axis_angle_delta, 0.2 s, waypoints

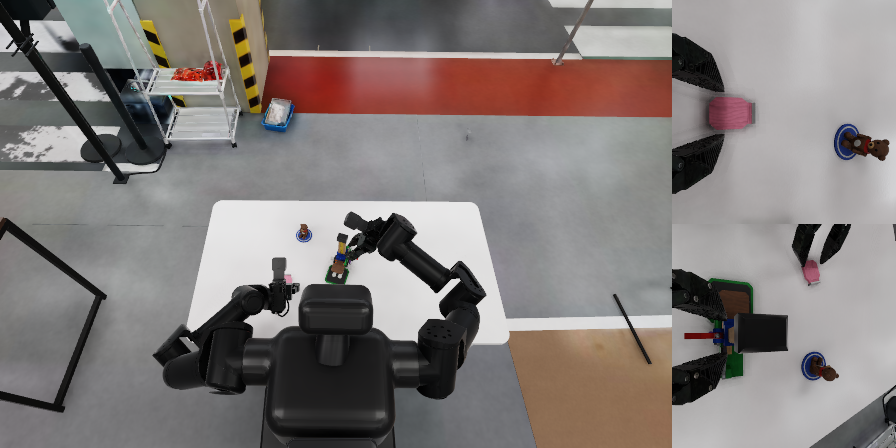R 504 -53 120, 16 47 -87, 96 -29 1, 39. L 403 189 15, 54 0 -84, 1 -100 0, 51. Camera -189 -4 1384, 54 0 -84, 1 -100 1

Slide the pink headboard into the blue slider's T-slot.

right position: 0.1 -0.1 0.1; rotation: -0.93 0.18 0.33 0.9; gripper: 4.0
left position: 0.2 0.0 -0.3; rotation: -0.81 0.31 -0.50 0.1; gripper: 1.0
